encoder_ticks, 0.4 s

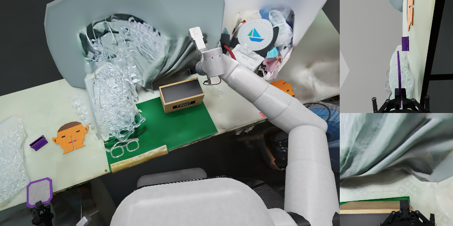R joints 62 33 -62 -83 116 50 -62, 579 -155 141, 50 7 -86, 14 -99 0, 0. L joints 66 17 -23 -90 54 -10 54, 133 522 49, 94 34 0, 0 0 -100, 4. Camera 119 20 844, 37 -5 -93, -15 -99 0
2755,2425,1340,1102,3369,2619,1348,0,2799,2242,1787,1027,2659,1930,2657,4

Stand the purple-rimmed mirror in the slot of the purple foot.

2755,2425,1340,1102,3369,2619,1348,0,2833,2234,1771,986,2648,1932,2647,0
